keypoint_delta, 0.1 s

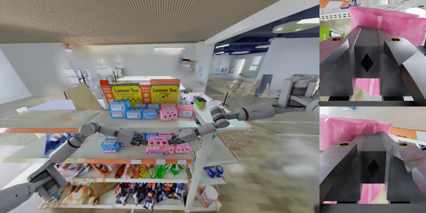R 60 496 451, -72 65 25, 69 69 23, 0. L -93 500 449, 89 45 5, 45 -88 -11, 0. Base. Camera 791, -1 43 90, 100 1 0

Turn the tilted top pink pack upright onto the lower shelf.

R498513498498496504498496505 L497511498500500504500500505 B500500500
